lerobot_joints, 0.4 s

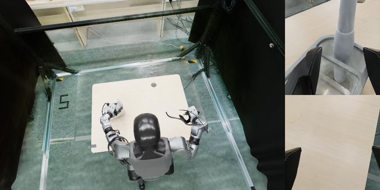R joints -7 -21 -41 -30 -15 52 80, 239 -273 211, 73 32 -60, 38 -92 -3, 82. L joints -37 24 22 45 7 -5 -57, 376 189 124, 73 -56 -38, -61 -79 -1, 47. Camera -140 30 1263, 46 -2 -89, -9 -100 -2
{"right_j1.pos": -6.8, "right_j2.pos": -20.9, "right_j3.pos": -41.1, "right_j4.pos": -30.0, "right_j5.pos": -15.2, "right_j6.pos": 52.0, "right_j7.pos": 80.0, "right_grip.pos": 100, "left_j1.pos": -37.5, "left_j2.pos": 23.7, "left_j3.pos": 22.1, "left_j4.pos": 45.2, "left_j5.pos": 7.5, "left_j6.pos": -5.2, "left_j7.pos": -56.9, "left_grip.pos": 57}

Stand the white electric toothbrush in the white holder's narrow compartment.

{"right_j1.pos": -6.8, "right_j2.pos": -20.9, "right_j3.pos": -41.1, "right_j4.pos": -30.0, "right_j5.pos": -15.2, "right_j6.pos": 52.0, "right_j7.pos": 80.0, "right_grip.pos": 100, "left_j1.pos": -22.2, "left_j2.pos": 27.5, "left_j3.pos": 28.3, "left_j4.pos": 13.9, "left_j5.pos": 1.4, "left_j6.pos": 13.1, "left_j7.pos": -66.4, "left_grip.pos": 60}
